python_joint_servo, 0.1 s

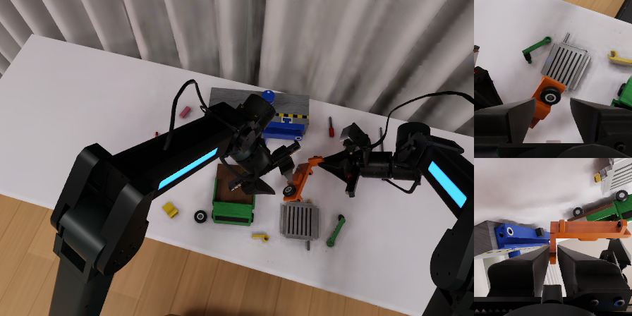R joints -6 140 97 -47 -58 -71, 456 -140 87, 8 85 -52, -93 25 27, 8. L joints -27 131 96 -43 37 -57, 375 -50 108, -13 -62 -78, -49 72 -49, 42. Camera 149 6 763, 38 7 -92, 20 -98 0
right.servo_j([-0.104, 2.445, 1.697, -0.817, -1.007, -1.246])
right.gripper.move(0.008)
left.servo_j([-0.469, 2.292, 1.672, -0.747, 0.643, -0.995])
left.gripper.move(0.042)

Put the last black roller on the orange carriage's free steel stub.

right.gripper.move(0.000)
left.servo_j([-0.399, 2.196, 1.576, -0.802, 0.623, -1.002])
left.gripper.move(0.043)
